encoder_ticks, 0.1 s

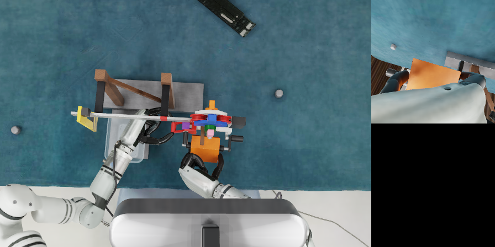R joints -7 -120 53 -122 41 39 75, 319 -38 131, 73 -27 -63, 9 95 -30, 80, tips -1 84 129, -8 152 138, -14 82 80, -29 82 69, -48 84 66. L joints -50 -93 3 -91 61 75 -37, 389 48 182, -4 -100 4, 100 -4 -4, 26, tips -5 97 111, 14 119 137, 14 82 75, 29 81 63, 47 85 58. Camera 218 13 1135, 19 0 -98, 0 -100 0
1969,679,2653,659,2514,2496,2907,80,-1,84,129,-8,152,138,-14,82,80,-29,82,69,-48,84,66,1477,988,2077,1008,2744,2906,1623,26,-5,97,111,14,119,137,14,82,75,29,81,63,47,85,58

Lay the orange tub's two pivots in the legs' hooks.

2027,708,2668,680,2510,2473,2952,62,-1,84,129,-8,151,138,-14,82,80,-29,82,69,-48,84,66,1477,988,2077,1008,2744,2906,1623,10,-5,97,111,14,118,137,14,82,75,29,81,63,47,85,58
